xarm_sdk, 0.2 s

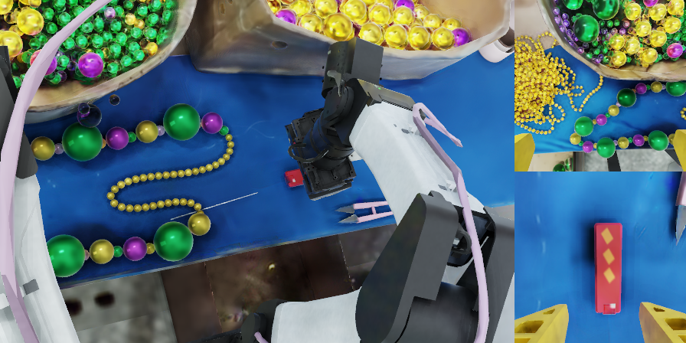R 228 -295 52, 2 -28 -96, -100 -7 0, 48. L 271 195 306, 45 0 -89, 1 -100 1, 94. Camera 24 202 865, 22 -44 -87, -25 -89 39
right.set_servo_cartesian([228.4, -294.8, 51.7, -179.9, -16.4, -85.8])
right.set_gripper_position(430)
left.set_servo_cartesian([271.0, 194.9, 305.9, 179.2, -26.5, 1.2])
left.set_gripper_position(849)

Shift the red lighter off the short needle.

right.set_servo_cartesian([221.9, -294.0, 51.8, -180.6, -17.7, -86.2])
right.set_gripper_position(432)
left.set_servo_cartesian([271.1, 194.9, 306.0, 179.2, -26.5, 1.2])
left.set_gripper_position(850)
